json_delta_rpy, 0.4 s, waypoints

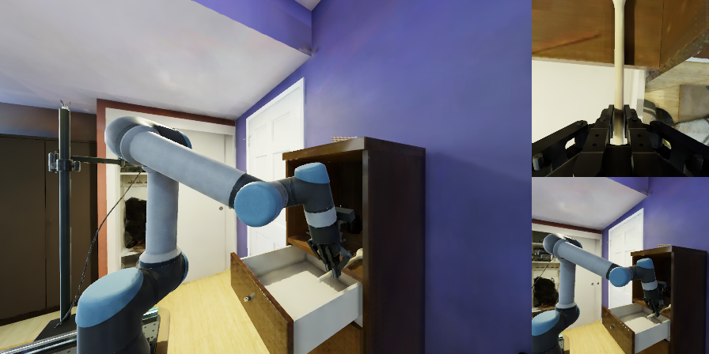R 515 -226 236, 32 3 -95, 8 -100 0, 11. Camera 120 -539 497, 50 87 0, 87 -50 0

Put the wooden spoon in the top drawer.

{"arm": {"position": {"x": -194.7, "y": -14.1, "z": 14.2}, "rotation": {"roll": 0.0, "pitch": 0.1, "yaw": 1.3}, "grip": 0.00}}
